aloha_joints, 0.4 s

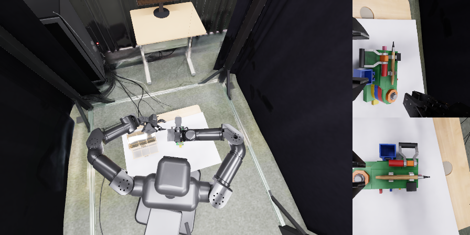R joints -101 -29 112 -123 -167 -1 -75, 364 -27 198, 23 -7 -97, 8 -99 10, 19. L joints -86 61 -112 -104 62 2 -36, 444 100 185, 9 -85 -52, -100 -10 -1, 57. Camera 66 -6 1294, 38 2 -92, 8 -100 2
[-1.495, 1.061, -1.959, -1.807, 1.084, 0.031, -0.629, 0.54, -1.766, -0.503, 1.950, -2.146, -2.908, -0.011, -1.313, 0.18]

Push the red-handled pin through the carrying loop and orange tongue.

[-1.496, 1.064, -1.956, -1.810, 1.086, 0.029, -0.631, 0.56, -1.766, -0.503, 1.950, -2.146, -2.908, -0.011, -1.313, 0.18]
